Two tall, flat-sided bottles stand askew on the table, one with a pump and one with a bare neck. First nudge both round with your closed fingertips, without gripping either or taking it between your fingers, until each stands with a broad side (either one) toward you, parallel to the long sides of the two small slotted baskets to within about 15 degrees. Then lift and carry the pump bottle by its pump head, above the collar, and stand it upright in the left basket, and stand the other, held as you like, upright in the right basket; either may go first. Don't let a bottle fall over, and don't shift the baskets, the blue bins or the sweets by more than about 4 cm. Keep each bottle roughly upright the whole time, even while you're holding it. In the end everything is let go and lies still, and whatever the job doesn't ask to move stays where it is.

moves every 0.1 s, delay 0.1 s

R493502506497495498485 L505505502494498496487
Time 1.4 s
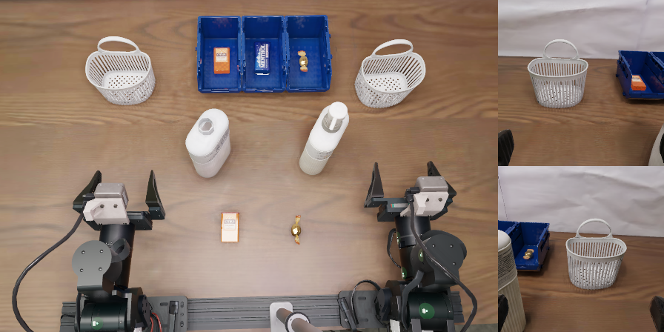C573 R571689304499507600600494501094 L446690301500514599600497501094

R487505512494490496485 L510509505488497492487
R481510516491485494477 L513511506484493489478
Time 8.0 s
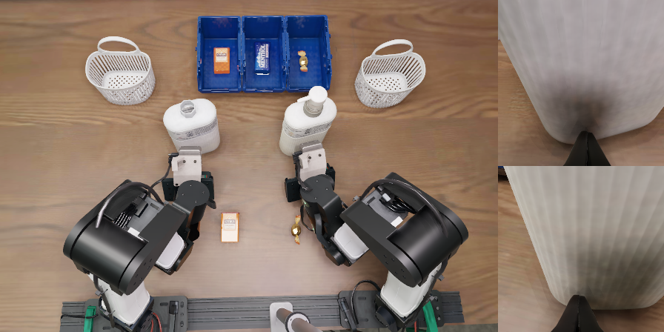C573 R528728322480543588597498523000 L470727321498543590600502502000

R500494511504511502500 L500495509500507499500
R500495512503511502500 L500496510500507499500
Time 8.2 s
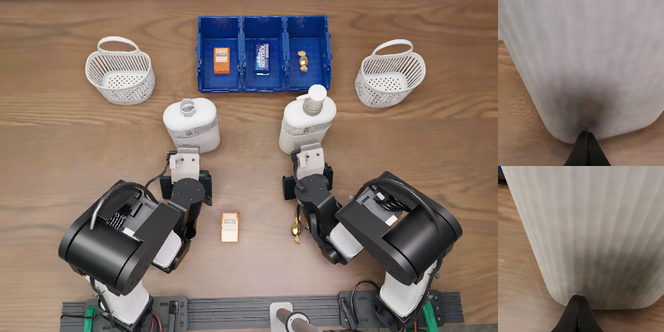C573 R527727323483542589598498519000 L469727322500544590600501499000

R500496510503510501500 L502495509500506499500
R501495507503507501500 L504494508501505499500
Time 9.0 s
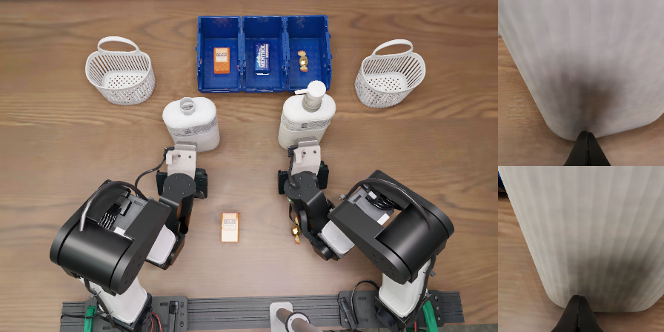C573 R527727325490540591599498512000 L469728323504546589600501494000

R501498503 L502494505
R501498502 L501496503
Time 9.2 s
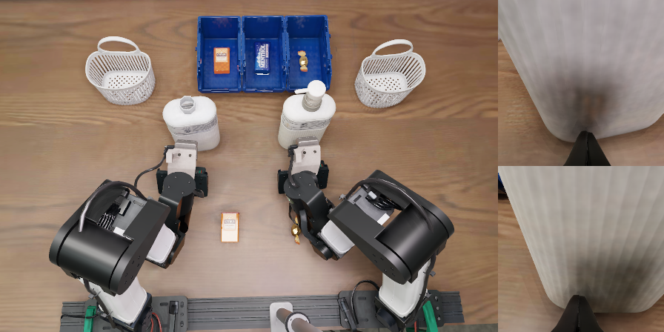C573 R527727325490540591599499511000 L470727324505545589600501494000

L500498501
hold
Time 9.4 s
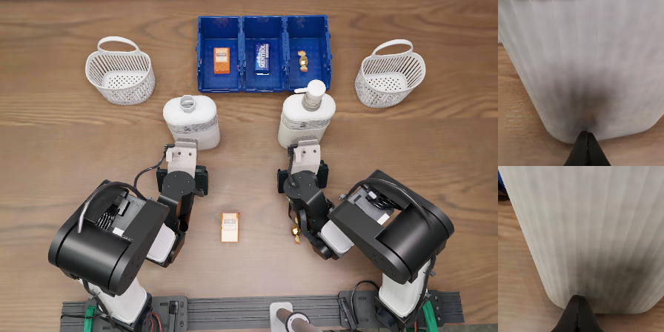C573 R527727325490540591599499511000 L470726324505545589600501494000

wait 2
R500489494 L502487493
R501479488 L504474486
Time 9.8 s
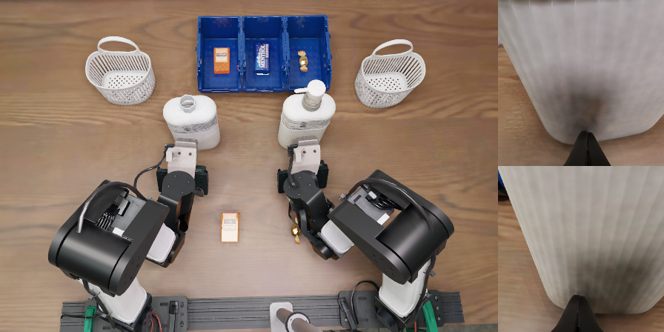C573 R528727325491541591599497511000 L469726324505546589600501494000

R507461487503499501514 L515457486504499499514
R511451485504498502506 L525453487506498498506
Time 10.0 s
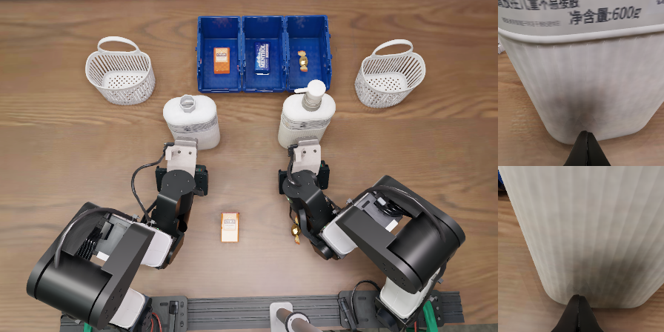C573 R528722324491541591599498511003 L472718322508544590600501491003

R520452488504497501500 L532453494507496498500
R525452492504495501500 L535448502509494497500
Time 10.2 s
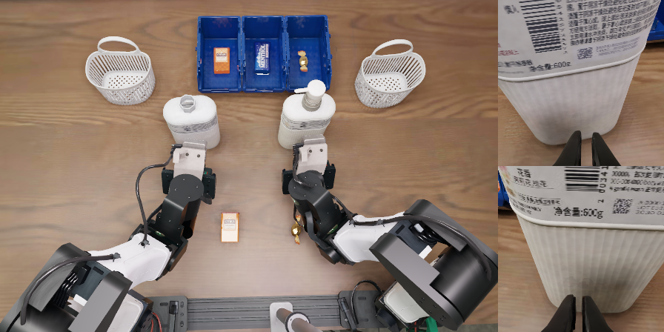C573 R530713322490539592599499511003 L479711320510542590599502488003

R529456495504492500506 L539450505510493497510
R529459494503489499506 L540454504510492498510
